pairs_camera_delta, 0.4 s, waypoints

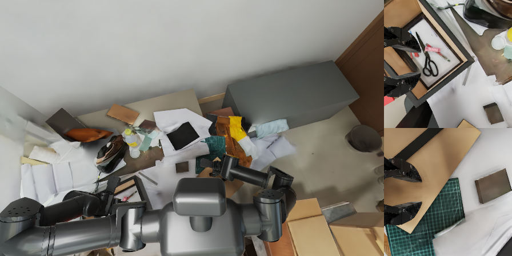R 139 294 1339, -19 31 93, 22 -91 35, 43. L -393 409 1066, 3 33 94, 97 20 -10, 46. Camera 1394, -1 -41 -91

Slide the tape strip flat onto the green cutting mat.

R: position x=+46 y=+38 z=-17 rotation rx=-0.7 ry=-3.5 rz=-28.2 grip=-2 | L: grip=+1
